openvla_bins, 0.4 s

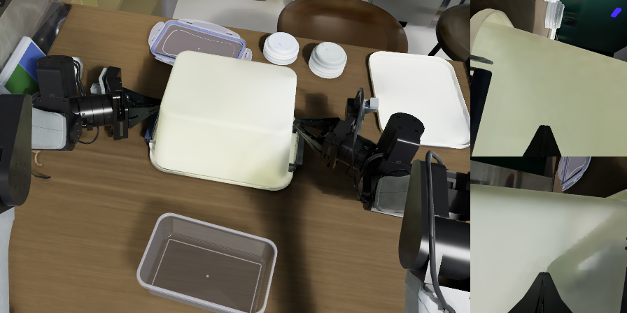R 124 -61 835, -83 -46 32, 10 45 89, 0. L -148 -99 846, 91 -15 38, 15 -73 -67, 0. Camera 719, 8 -57 -82

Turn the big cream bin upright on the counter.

116 140 85 203 159 103 0 130 144 90 206 123 156 0
